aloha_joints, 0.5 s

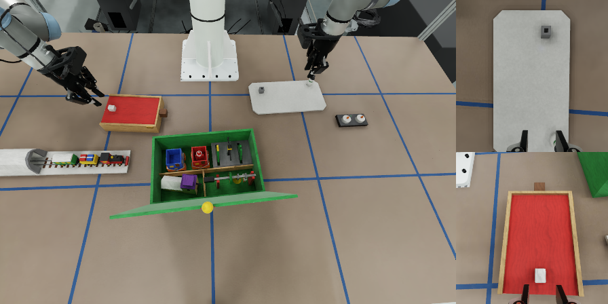R joints 37 -105 115 -40 121 -14, 307 -401 109, 2 34 -94, 100 -6 0, 37. L joints -16 -71 -136 -108 -101 8, 203 393 133, 0 0 -100, -100 -6 0, 38. Camera 804 7 707, -41 7 -91, 6 100 5
[-0.282, -1.245, -2.367, -1.877, -1.763, 0.138, 0.43, 0.651, -1.832, 2.002, -0.699, 2.112, -0.250, 0.43]

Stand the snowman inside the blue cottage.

[-0.216, -1.123, -2.357, -2.017, -1.717, 0.090, 0.43, 0.651, -1.832, 2.002, -0.699, 2.112, -0.250, 0.43]
